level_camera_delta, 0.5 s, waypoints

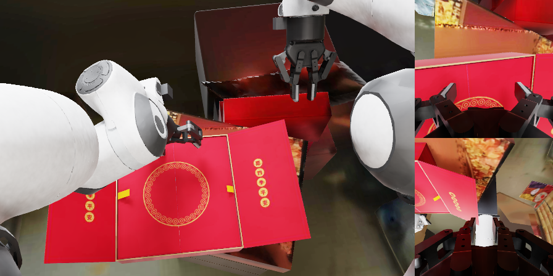R 207 610 413, 6 71 -70, 99 3 12, 26. L -65 736 338, 34 94 6, 94 -35 7, 85. Camera 849, 0 90 44, 100 0 0

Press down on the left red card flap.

R578468470526502504559 L509512509501498497501
